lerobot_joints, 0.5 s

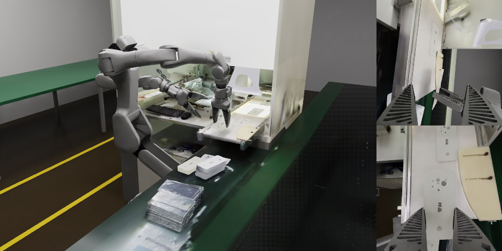R joints 17 6 -109 -59 78 -61 38, 496 160 204, -3 25 -97, 97 -21 -9, 69. L joints 153 -17 -12 -163 -99 21 26, 361 248 259, 93 -3 -38, 38 2 93, 119. Camera 962 -1666 876, -32 88 -34, 94 34 0
{"right_j1.pos": 17.2, "right_j2.pos": 6.0, "right_j3.pos": -109.0, "right_j4.pos": -59.0, "right_j5.pos": 77.7, "right_j6.pos": -61.0, "right_j7.pos": 38.3, "right_grip.pos": 57, "left_j1.pos": 153.4, "left_j2.pos": -16.9, "left_j3.pos": -12.3, "left_j4.pos": -163.1, "left_j5.pos": -98.6, "left_j6.pos": 20.8, "left_j7.pos": 26.2, "left_grip.pos": 99}

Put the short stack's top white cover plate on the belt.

{"right_j1.pos": 13.7, "right_j2.pos": 16.4, "right_j3.pos": -112.6, "right_j4.pos": -46.3, "right_j5.pos": 72.0, "right_j6.pos": -56.1, "right_j7.pos": 43.1, "right_grip.pos": 52, "left_j1.pos": 153.4, "left_j2.pos": -16.9, "left_j3.pos": -12.3, "left_j4.pos": -163.1, "left_j5.pos": -98.6, "left_j6.pos": 20.8, "left_j7.pos": 26.2, "left_grip.pos": 99}
